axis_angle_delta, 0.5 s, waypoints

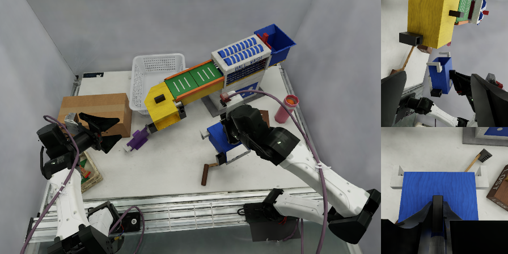R 247 -137 251, 76 29 -58, 40 -92 6, 12. L 268 248 259, 75 -61 -26, 21 -16 96, 82. Camera -141 10 932, 51 -3 -86, -7 -100 -1

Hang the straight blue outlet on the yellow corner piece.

right position: 0.1 15.2 4.3; rotation: 0.33 -0.94 -0.02 15.0; gripper: 0.0
left position: 0.0 0.0 0.0; rotation: -0.45 0.89 -0.05 0.1; gripper: 8.3
